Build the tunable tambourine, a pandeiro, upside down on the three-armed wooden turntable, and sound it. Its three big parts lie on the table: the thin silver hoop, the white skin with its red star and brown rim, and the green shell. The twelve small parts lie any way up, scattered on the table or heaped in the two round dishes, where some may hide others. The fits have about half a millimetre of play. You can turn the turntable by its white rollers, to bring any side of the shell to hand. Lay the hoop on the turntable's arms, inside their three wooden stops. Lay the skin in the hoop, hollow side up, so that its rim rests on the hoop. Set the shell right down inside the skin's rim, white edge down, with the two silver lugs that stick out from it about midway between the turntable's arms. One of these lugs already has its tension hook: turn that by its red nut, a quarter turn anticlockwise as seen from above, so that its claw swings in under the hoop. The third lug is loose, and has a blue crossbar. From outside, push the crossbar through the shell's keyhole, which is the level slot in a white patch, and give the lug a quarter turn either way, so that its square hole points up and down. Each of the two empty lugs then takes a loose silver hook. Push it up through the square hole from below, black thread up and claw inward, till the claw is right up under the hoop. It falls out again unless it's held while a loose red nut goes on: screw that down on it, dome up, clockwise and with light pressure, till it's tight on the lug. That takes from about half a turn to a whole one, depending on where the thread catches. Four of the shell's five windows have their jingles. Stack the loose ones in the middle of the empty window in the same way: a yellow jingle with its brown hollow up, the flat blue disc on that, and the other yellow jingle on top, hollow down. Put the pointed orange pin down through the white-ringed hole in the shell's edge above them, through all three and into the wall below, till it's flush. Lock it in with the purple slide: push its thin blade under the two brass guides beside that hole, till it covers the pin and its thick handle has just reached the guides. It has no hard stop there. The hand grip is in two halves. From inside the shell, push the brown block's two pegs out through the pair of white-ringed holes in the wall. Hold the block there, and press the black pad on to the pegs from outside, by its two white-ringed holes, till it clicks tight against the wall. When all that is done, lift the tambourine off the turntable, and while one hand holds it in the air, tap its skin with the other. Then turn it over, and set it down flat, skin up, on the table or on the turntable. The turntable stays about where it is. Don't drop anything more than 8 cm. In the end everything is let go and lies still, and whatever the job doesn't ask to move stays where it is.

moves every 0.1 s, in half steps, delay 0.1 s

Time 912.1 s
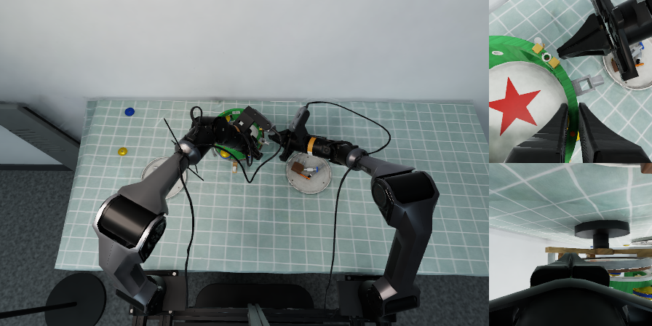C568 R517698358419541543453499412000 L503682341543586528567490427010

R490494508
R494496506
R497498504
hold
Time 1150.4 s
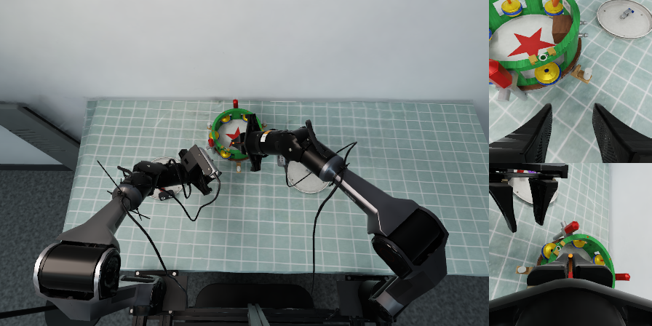C568 R489670336439570537493449586004 L474688324560570540555501416039

R474480510463518532496
R475480509463518532496
R480482509462516530496
R482484508462516530496
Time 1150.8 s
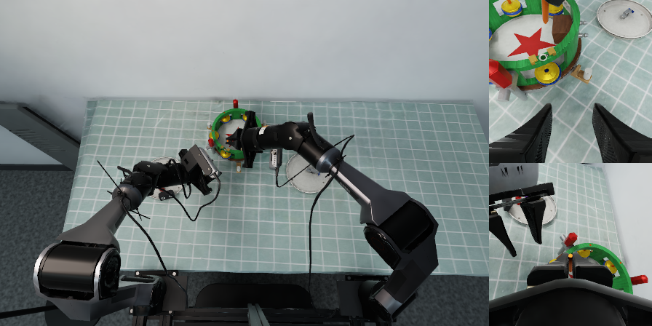C568 R485670337432567529508467594004 L474688324560570540555501416039

R486486508461516529496
R488488507459516529496
R492492507470514521496
R494494506481510515496
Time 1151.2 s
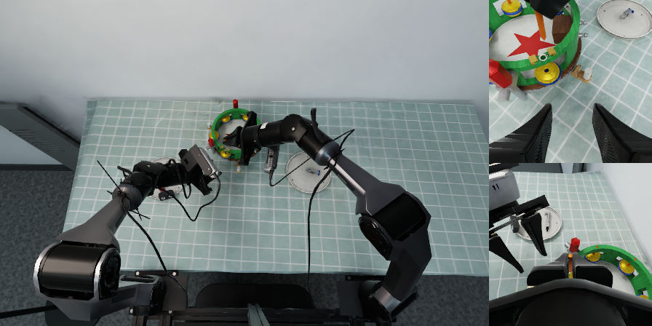C568 R483671337425563520518490598004 L474688324560570540555501416039

R497496506490506510496
R497500506493504508496
R498502505495504507496
R500500504497502506496
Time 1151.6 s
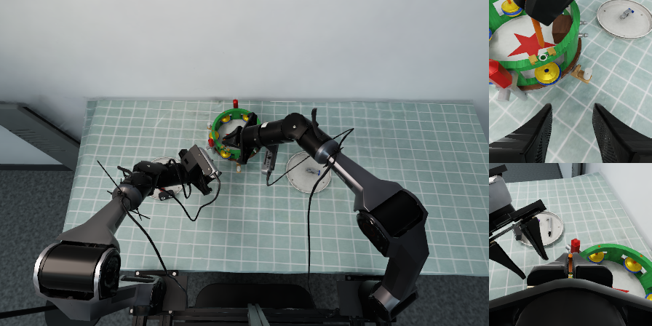C568 R482672337423561519522498598004 L474688324560570540555501416039

R500496504
R501492506
R501490506
R501490506
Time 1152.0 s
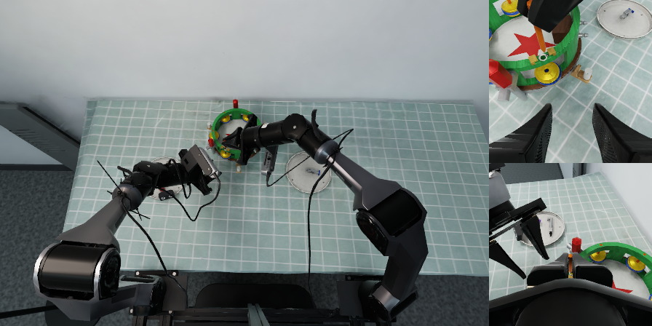C568 R482673337422561518522499598004 L474688324560570540555501416039

R501490506
R501490506
R500492504
R499494503
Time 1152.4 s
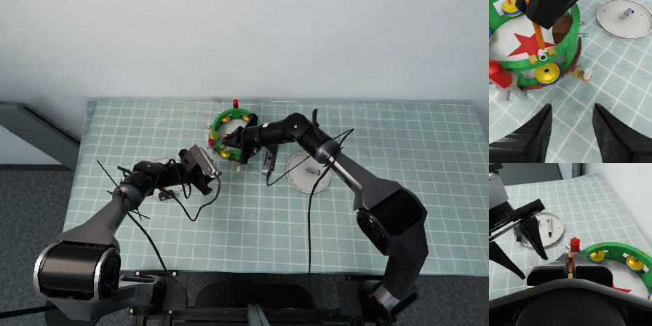C568 R482673338422560518523500597004 L474688324560570540555501416039

R499494503
R498494501
R498494501
R498496501
R498496501
hold
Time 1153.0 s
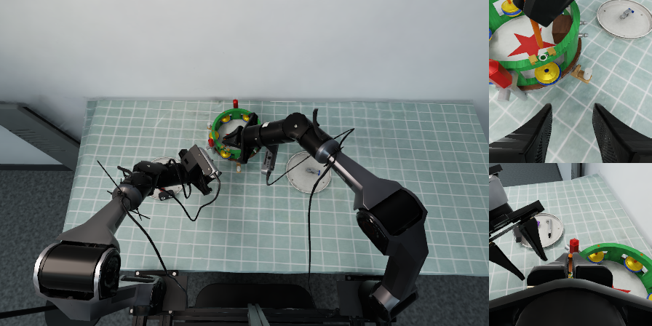C568 R482672338422560519523499597004 L474688324560570540555500416039

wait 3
R498504497501500497496
R495508496
R495510496
R496512497500500496496
R496514497
R496516497
R496514497
R499514498
R499512498
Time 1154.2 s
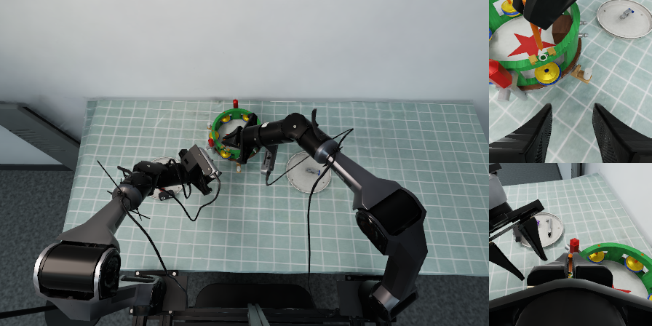C568 R482673338422560519523499597004 L474688324560570540555500416039

R499512498
R499512498
R499512498
R499512498
R501510497
R501508497
R501506497
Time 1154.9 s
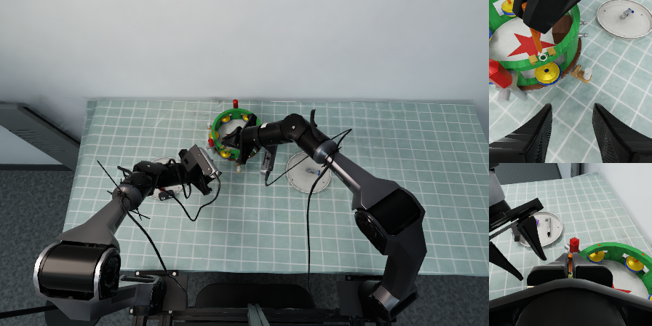C568 R482674338423561519523499597004 L474688324560570540555500416039

R501504497
hold
hold
hold
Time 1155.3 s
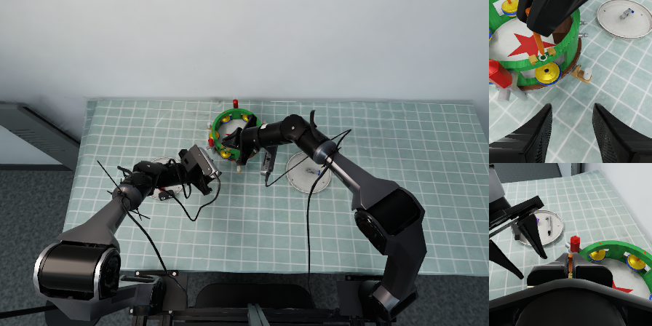C568 R482674338423561519523499597004 L474688324560570540555500416039

hold
hold
R498500501
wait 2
R499500503
R499502503
R497502504
R499502503
R499500503
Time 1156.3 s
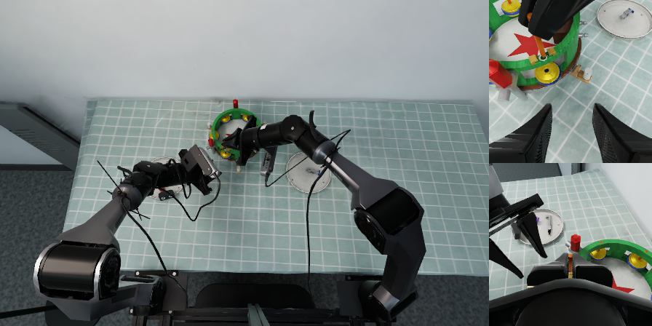C568 R482675338423561518523499597004 L474688324560570540555500416039

R498500501
R498500501
R498502501
R498504501
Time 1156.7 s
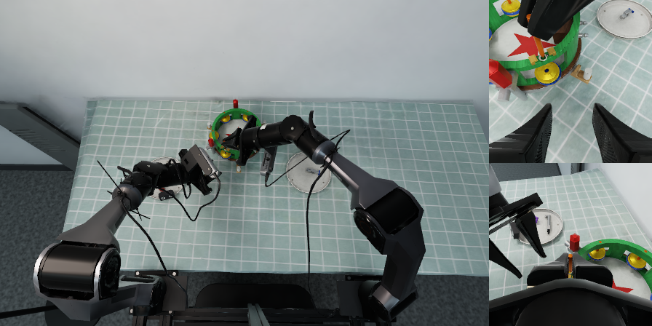C568 R482676338423561519523499597004 L474688324560570540555500416039

R497504499
R499504498
R499504498
R499506498
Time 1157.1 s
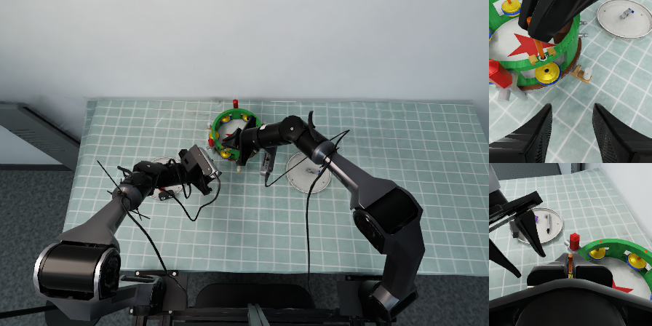C568 R482676338423562519522498597004 L474688324560570540555500416039

R500508500
R498508501
R498508501
R500510500
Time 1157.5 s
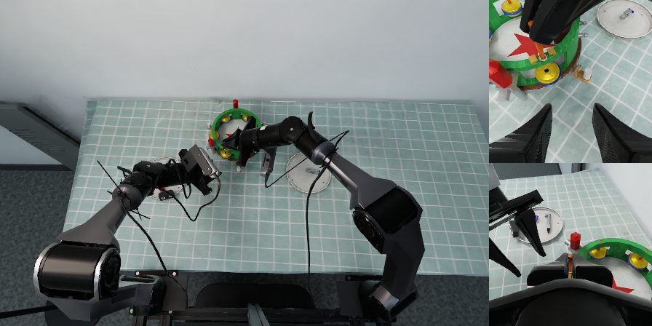C568 R482677338423561519522498597004 L474688324560570540555500416039

R500512500
R500512500
R500510500
R500508500
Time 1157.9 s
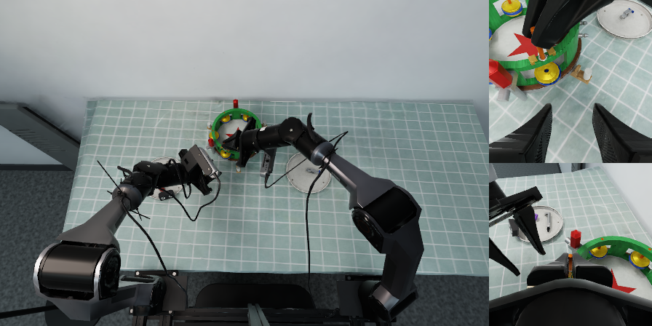C568 R482678338423561519522498597004 L474688324560570540555500416039

R501508502
R500510500
R500506500
hold
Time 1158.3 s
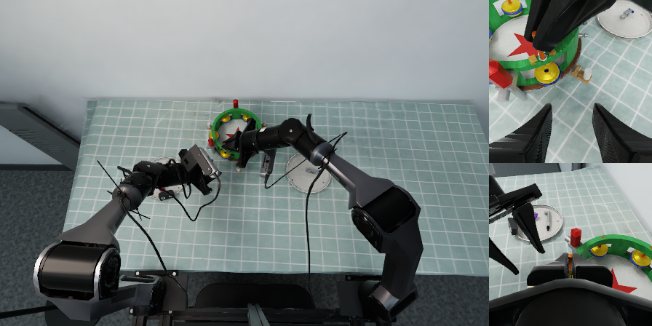C568 R482679338423562519522498597004 L474688324560570540555500416039

hold
hold
R500504500
R500504500
R500504500
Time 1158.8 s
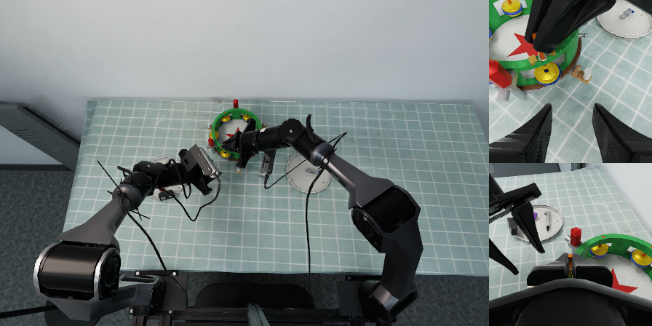C568 R482680338423561519523498597004 L474688324560570540555500416039

hold
R500504500498500501514
R500504500498500501512
R500502500500500500509
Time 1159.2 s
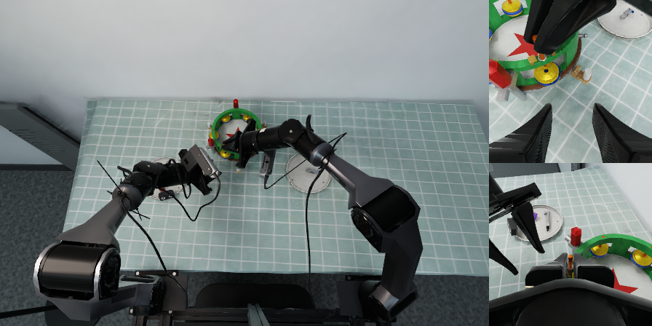C568 R481680338423561519523498597011 L474688324560570540555500416039

hold
hold
hold
hold
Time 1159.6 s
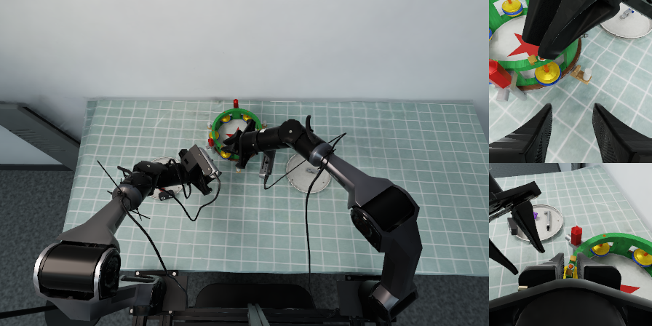C568 R481680338423561519523499597015 L474688324560570540555500416039

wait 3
R509490500
R515484498
R520476496
R523468496
R520474498
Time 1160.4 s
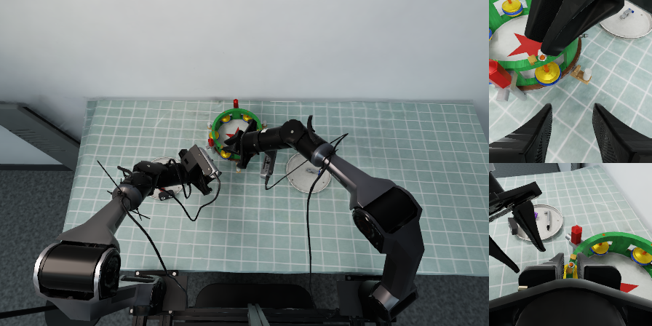C568 R483679338423561519523498597015 L474688324560570540555500416039

R512484498
R507492496
R507494496
R507494496
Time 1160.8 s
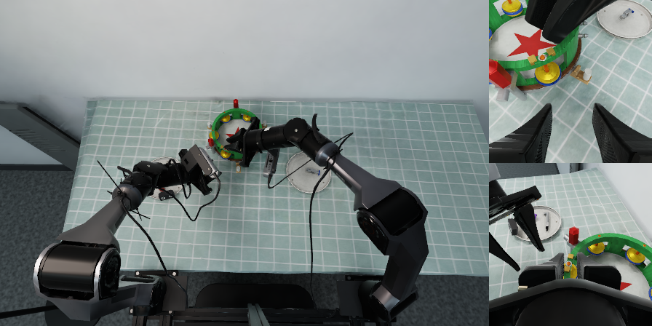C568 R484677338423561520523498597015 L474688324560570540555500416039

R505492497
R503492498
R502494499
hold
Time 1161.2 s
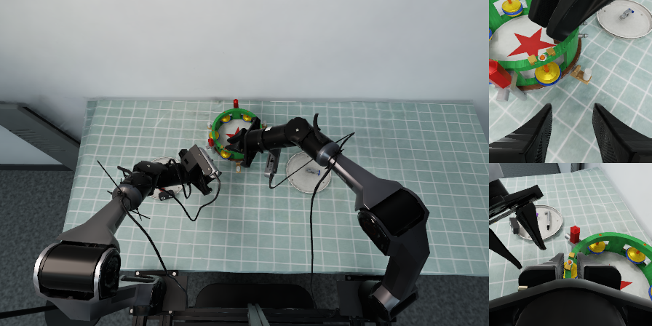C568 R485677337423561519523498597015 L474688324560570540555500416039

hold
hold
hold
R491502500499502498484
R483508503498502497484
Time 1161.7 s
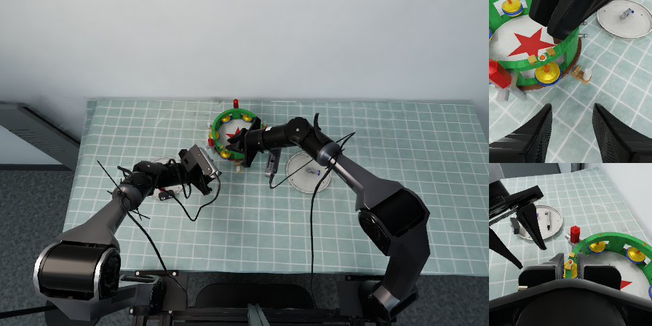C568 R485677337423561519523498597010 L474688324560570540555500416039

R483506503
R481512503500500496500
R478520501499498494500
R478522501499498494500
